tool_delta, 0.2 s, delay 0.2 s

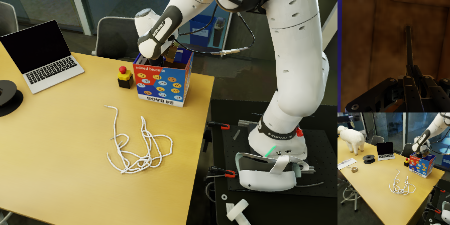R -35 773 836, 20 98 -4, -18 0 -98, 9. Camera 839, 0 78 62, 100 0 0

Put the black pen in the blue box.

R496497502500497500491
